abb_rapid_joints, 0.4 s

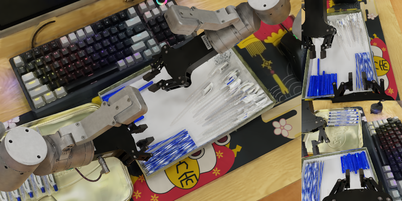R joints 57 43 -74 -67 44 -2 63, 474 -89 82, 1 86 -51, 100 -1 0, 19. L joints -66 46 90 -102 -50 21 -29, 377 -24 92, 7 -76 -64, -100 -7 -2, 19. Camera 136 67 828, 37 -16 -91, -40 -91 0
T_ROB_R: MoveAbsJ [57.2,43.5,-73.8,-66.9,43.6,-2.2,62.6], vmax, fine, tool0;
T_ROB_R: g_MoveTo 18.9;
T_ROB_L: MoveAbsJ [-65.7,45.7,89.7,-101.7,-50.2,21.1,-29.2], vmax, fine, tool0;
T_ROB_L: g_MoveTo 19.4;

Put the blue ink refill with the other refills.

T_ROB_R: MoveAbsJ [58.3,44.3,-75.1,-67.4,44.8,-2.2,62.6], vmax, fine, tool0;
T_ROB_R: g_MoveTo 19.7;
T_ROB_L: MoveAbsJ [-66.1,46.0,89.4,-101.9,-50.5,21.3,-29.5], vmax, fine, tool0;
T_ROB_L: g_MoveTo 20.4;
